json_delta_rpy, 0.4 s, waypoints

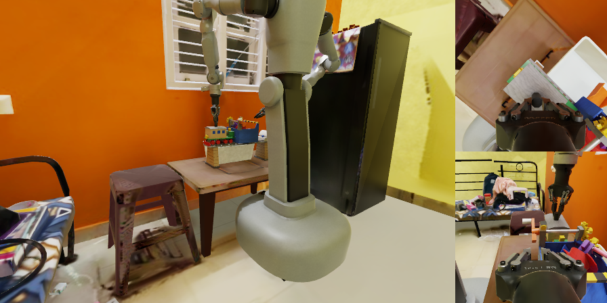R 286 -49 326, 4 91 -42, 100 -5 -1, 20. L 396 198 282, -3 -1 -100, 68 -73 -2, 20. Camera -814 885 450, 81 -53 -25, -54 -84 1

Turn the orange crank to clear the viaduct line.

{"right": {"position": {"x": 0.2, "y": 0.0, "z": 0.0}, "rotation": {"roll": 0.0, "pitch": -0.1, "yaw": 0.0}}, "left": {"position": {"x": 1.8, "y": -2.8, "z": 2.2}, "rotation": {"roll": 0.6, "pitch": -0.1, "yaw": -0.3}, "grip": 0.00}}
